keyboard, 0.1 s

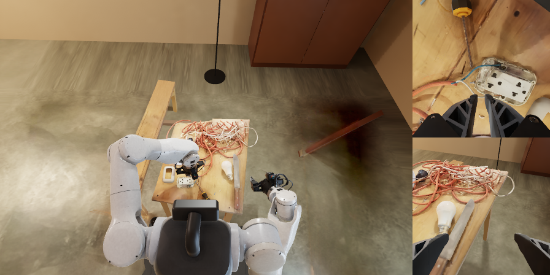R 283 1056 462, -21 60 77, 96 -1 27, 82. L -59 1161 520, 0 100 0, -92 0 -40, 10. Camera 1222, 2 84 55, 100 -2 0

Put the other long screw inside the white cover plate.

L> d11 f6 s4 e5 x1
